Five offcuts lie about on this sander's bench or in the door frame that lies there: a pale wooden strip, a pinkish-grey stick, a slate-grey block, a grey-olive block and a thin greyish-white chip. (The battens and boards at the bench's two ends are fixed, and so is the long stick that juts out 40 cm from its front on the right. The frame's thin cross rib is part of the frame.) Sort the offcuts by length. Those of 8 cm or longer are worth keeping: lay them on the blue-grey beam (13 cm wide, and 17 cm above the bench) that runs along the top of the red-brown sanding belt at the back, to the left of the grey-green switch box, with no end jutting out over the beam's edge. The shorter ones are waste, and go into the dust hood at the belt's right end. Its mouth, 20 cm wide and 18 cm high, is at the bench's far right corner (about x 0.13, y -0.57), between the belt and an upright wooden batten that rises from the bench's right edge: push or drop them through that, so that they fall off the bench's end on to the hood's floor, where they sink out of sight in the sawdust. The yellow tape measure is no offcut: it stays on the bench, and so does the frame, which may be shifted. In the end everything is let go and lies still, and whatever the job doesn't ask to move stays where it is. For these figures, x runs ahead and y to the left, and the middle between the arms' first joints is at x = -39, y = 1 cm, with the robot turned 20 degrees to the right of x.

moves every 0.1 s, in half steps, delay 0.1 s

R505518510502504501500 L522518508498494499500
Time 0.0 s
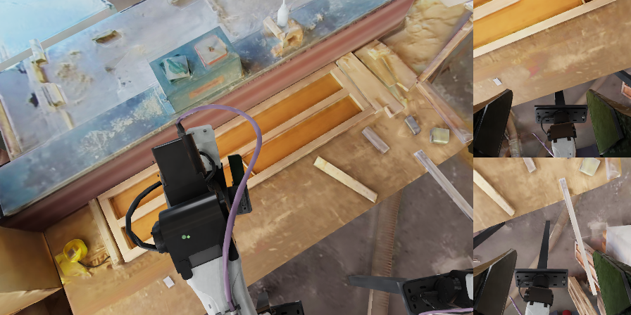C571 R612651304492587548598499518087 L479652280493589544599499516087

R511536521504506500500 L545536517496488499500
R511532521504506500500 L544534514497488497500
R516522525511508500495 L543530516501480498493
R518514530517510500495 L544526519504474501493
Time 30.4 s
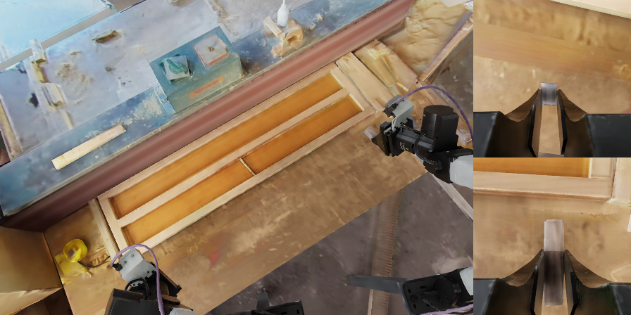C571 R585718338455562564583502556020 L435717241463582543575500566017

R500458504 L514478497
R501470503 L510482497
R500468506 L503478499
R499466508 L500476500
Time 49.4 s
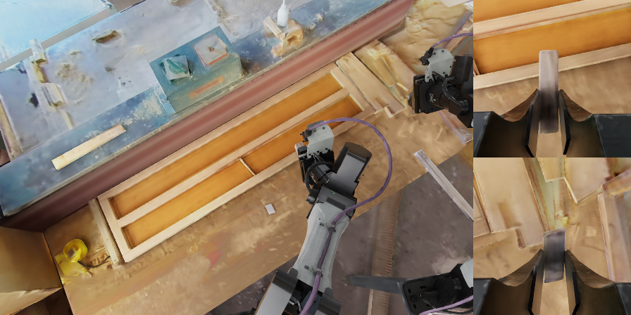C571 R612711363489573568597495522023 L528700318474558577595501532021

R492492548525518503490 L439472509502502501490
R492490555527520502490 L420470508
R492492544523516502490 L440472507
R494490545523516502490 L441472508501502503490
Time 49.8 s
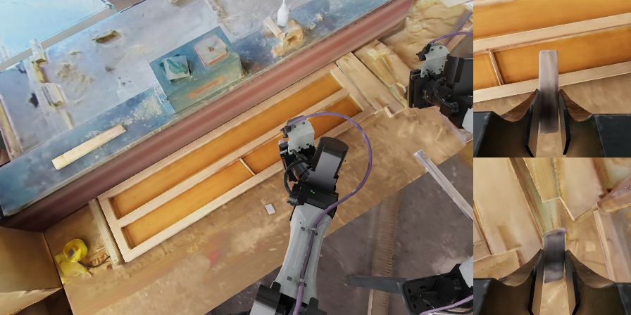C571 R610712369493567574599494515023 L517696319472558577594500534021

R494484549525518501490 L440474507
R493482557530520501490 L422470509499500502490
R494482549525516501490 L440474505
R493474553529516502490 L443470504
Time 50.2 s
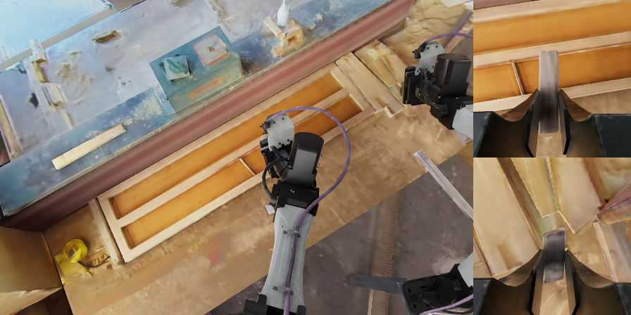C571 R609713372498563578599492509023 L508693320471557576593500536021

R494466560532518501490 L440468505497504503490
R493462568535520503490 L422462507
R493460559531516503490 L441462508
R494454562533516502490 L444456511502504501490
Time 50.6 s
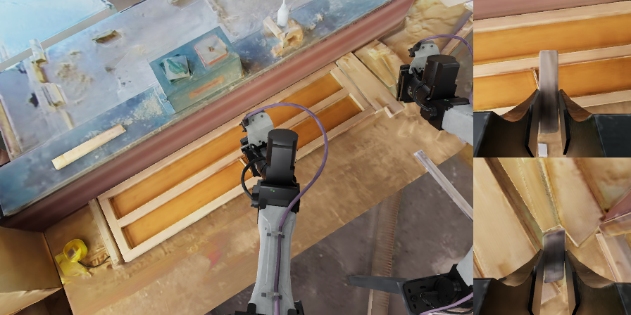C571 R608715377503558581600491503023 L497691320469559575592501538021

R496448567537518503490 L443454510
R493446574540520502490 L425448512502502501490
R493452559533516502490 L443456510
R493452559533518502490 L444456511
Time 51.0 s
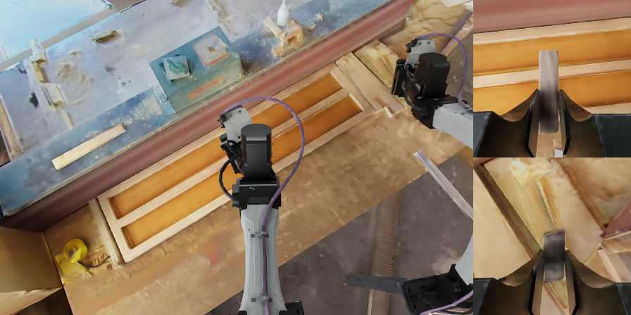C571 R607714384509550586599490495023 L484685322466558574591500541021

R494450562537518503490 L443460510501506503490
R495448571539520504490 L423454511501502503490
R496452556535516505490 L443462510
R497450554535518505490 L445472516
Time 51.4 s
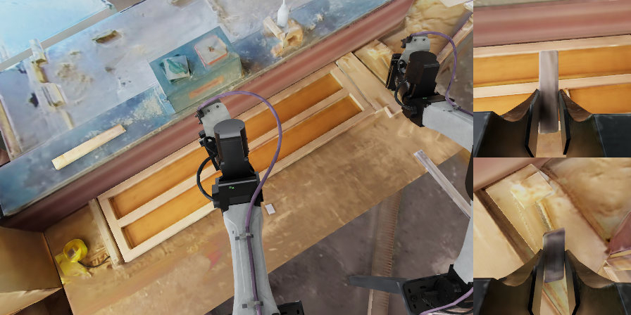C571 R606714390514543589599490489023 L475680322465557575590500543021

R497448559537518503490 L440482518496506500490
R495446569539520504490 L421482522494502500490
R497450554533516504490 L440490518494502500490
R504454553533516504490 L443496521494504500490
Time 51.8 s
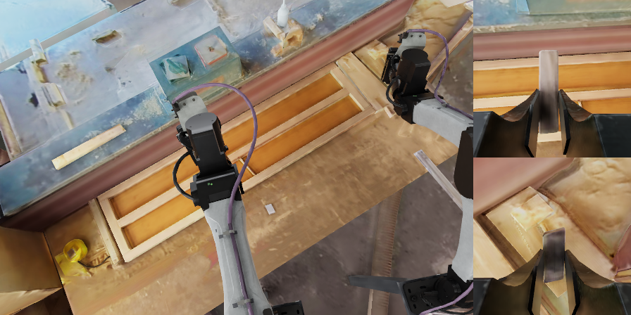C571 R605713397520534592598491482023 L464675324463556574589499545021

R512452558535518505490 L440500524494506500490
R516452570537520505490 L421496532496504500490
R514458554530516505490 L440500524
R521462546526512504490 L443502527496504500490
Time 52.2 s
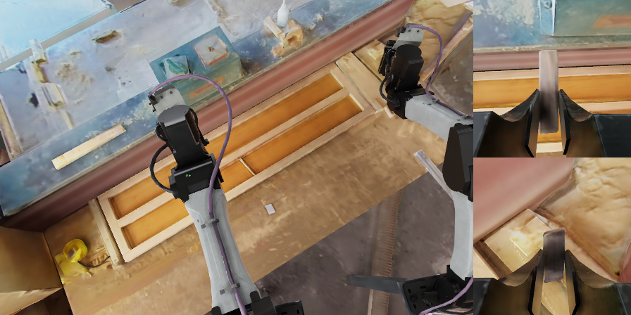C571 R606712405526526593597492475023 L454673327462556573589500546021

R531462544526512505490 L440504535496504499490
R536460552526510504490 L419502544
R533462542524510505490 L437508532496502499490
R543468538520510503490 L439512530494502500490
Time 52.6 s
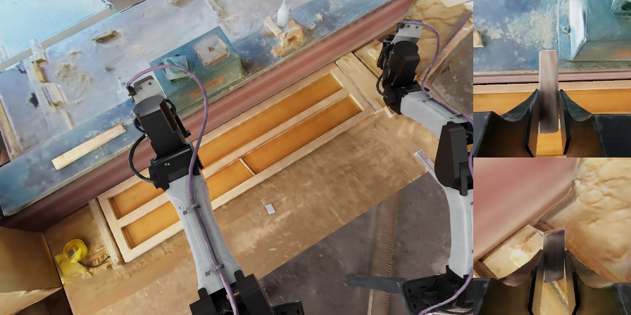C571 R607712411529520594596494472023 L441671332460556573588499548021

R550468538518508503490 L440512535494504500490
R552470543518508503490 L425510546496502499490
R541476533515506501490 L437518530
R538484529510504502490 L446530524494502498490
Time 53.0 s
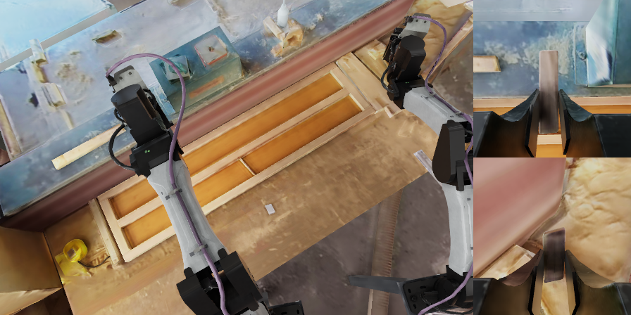C571 R614710417533515593595497468023 L432670338459555572587500550021

R533490525508502501490 L457536524493504497490
R532492527508500501490 L456532532494504498490
R534494524 L457534529
R525496518 L468532518
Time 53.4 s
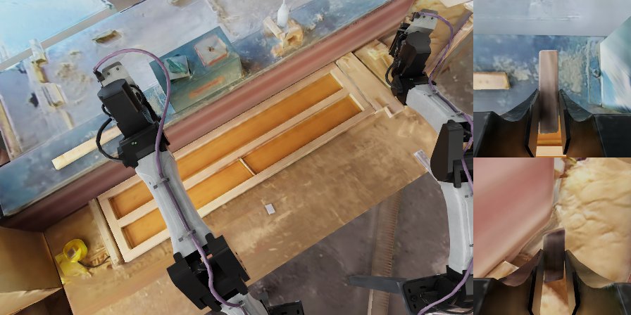C571 R619710420535513593594498465023 L426673342459556572587500550021

R521494517 L478534513
R517492517 L483534511
R516490519 L485536511
R519492518 L484538513
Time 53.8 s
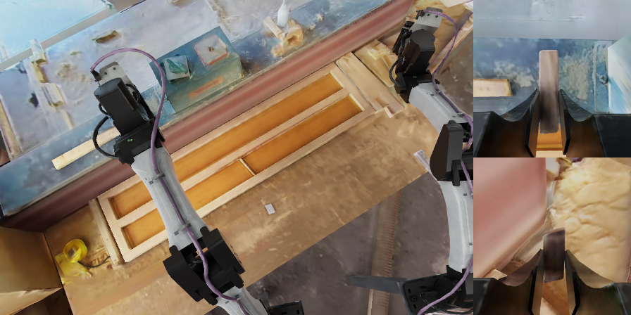C571 R621710421535512593594498465023 L425674342459557571587500550021

R520494516 L482540514
R520498514504500501490 L482542514
R518498513 L481542516
R513496511 L482536514
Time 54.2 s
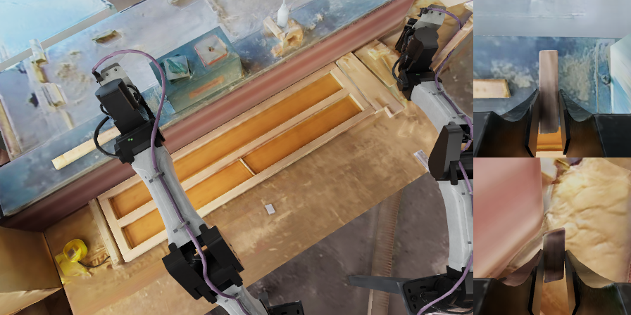C571 R624710423535512593594499465023 L425676343460558570587500550021

R508494507 L482534513
R507490505 L485534511
R505488504 L485534511
R507488505 L485534511
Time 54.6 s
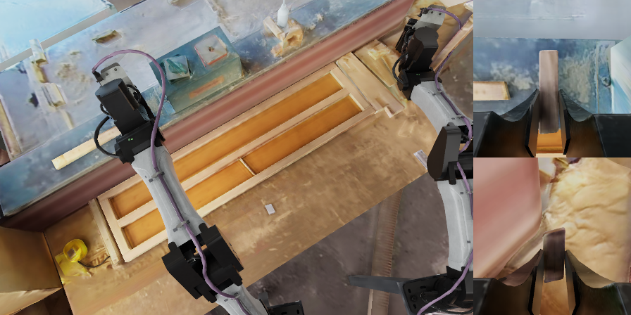C571 R624711424535513593593498464023 L424677343460558571587500550021

R505488504 L486530508
R505488504 L492520503
R505488504 L497504503
R502488505
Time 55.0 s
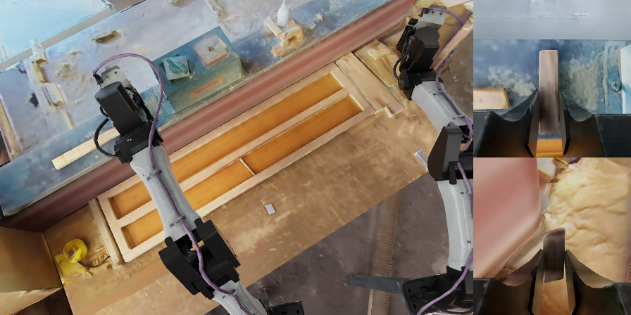C571 R625711424535513593594499465023 L422681344460558571587500549021

R499488504
R497492503
hold
hold
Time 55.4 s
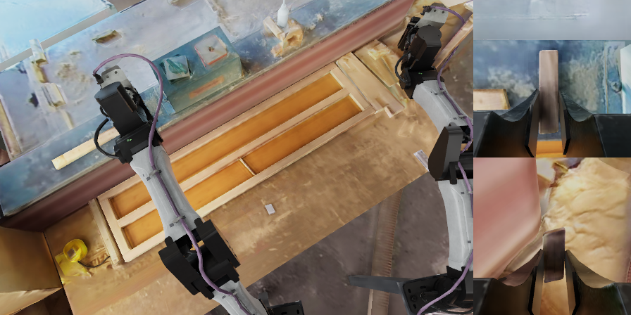C571 R625710424535511593594499465023 L422681344461558571587500548021

R497500501500500500514 L502500501500498500518
R497498501500500500514 L502498501500498500518
R497498501500500500513 L500498500500498500516
R498498499 L500496500
R475500482 L507480488
